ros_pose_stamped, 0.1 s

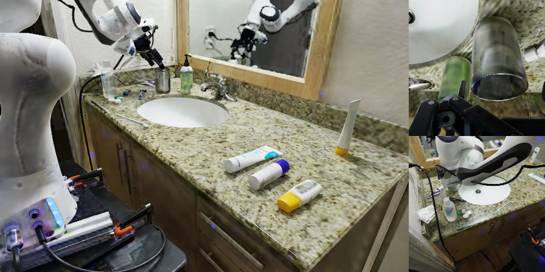R 675 426 122, 56 -7 -82, 13 99 0, 88. Camera -98 -579 373, 66 61 -43, 68 -73 2
pose: {position: {x: 0.6752, y: 0.4264, z: 0.1219}, orientation: {x: 0.062, y: 0.953, z: -0.019, w: 0.296}}
gripper: {position: 0.0876}

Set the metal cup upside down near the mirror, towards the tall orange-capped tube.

pose: {position: {x: 0.6758, y: 0.4256, z: 0.1206}, orientation: {x: 0.063, y: 0.952, z: -0.017, w: 0.298}}
